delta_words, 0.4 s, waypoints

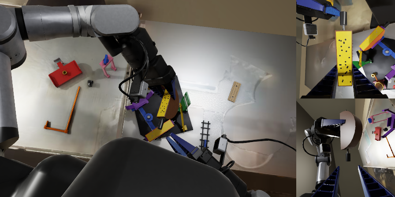R 67 648 48, -68 2 74, -15 97 -16, 43. L 66 670 171, 47 67 -58, -77 63 10, 30. Camera 973, 0 97 25, 100 0 0

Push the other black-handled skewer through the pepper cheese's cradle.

R left 31 down 1 away 31 tipaway 0 close 15 L right 0 tipaway 0 close 30
